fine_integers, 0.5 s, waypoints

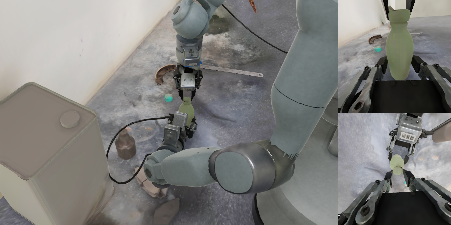R 367 19 147, 1 -1 -100, 82 57 0, 29. L 368 15 60, 30 -91 -27, -95 -31 0, 54. Camera -25 701 890, 39 -58 -72, -83 -56 0
36726,1930,14733,14567,27706,-133,2930,36802,1524,5962,16725,-12092,12636,5442

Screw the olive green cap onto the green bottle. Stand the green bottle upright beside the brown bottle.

36719,1894,14485,22475,21950,-31,0,36803,1534,5953,16789,-12062,12642,1381
